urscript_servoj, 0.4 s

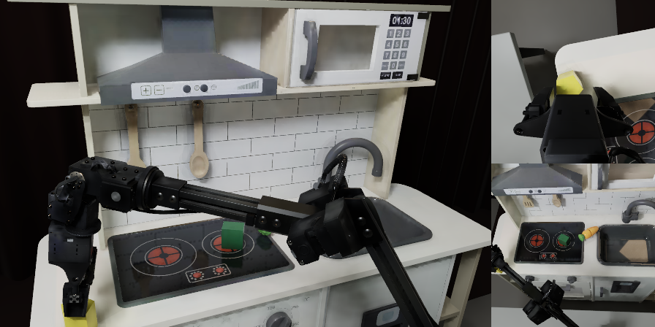R joints 52 33 -37 3 86 -26, 269 357 58, 5 15 -99, 98 -21 2, 50. Camera -191 349 401, 84 -39 -37, -41 -91 3
servoj([0.9055, 0.5807, -0.6534, 0.0531, 1.5006, -0.4537])
rq_move(5)

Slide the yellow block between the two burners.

servoj([0.9106, 0.5919, -0.6093, 0.0634, 1.4487, -0.4473])
rq_move(1)
